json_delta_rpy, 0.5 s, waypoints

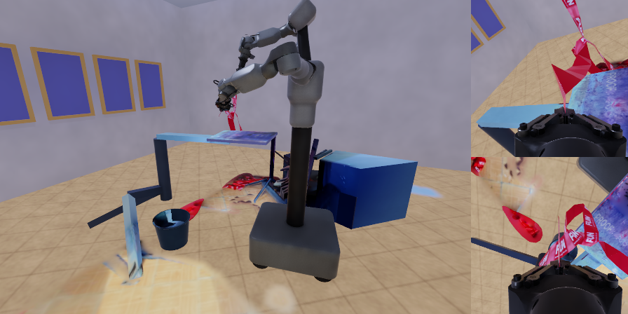R 509 -237 357, 27 14 -95, -62 78 -6, 2. L 488 191 180, 43 -79 -45, -88 -25 -41, 2. Camera -22 1561 311, 28 -92 -29, -96 -29 -2

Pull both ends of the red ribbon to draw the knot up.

{"right": {"position": {"x": 18.0, "y": -5.7, "z": 6.7}, "rotation": {"roll": 9.6, "pitch": -7.7, "yaw": -8.6}, "grip": 0.00}, "left": {"position": {"x": 10.3, "y": 128.1, "z": 35.0}, "rotation": {"roll": 1.4, "pitch": -4.7, "yaw": 4.0}, "grip": 0.00}}
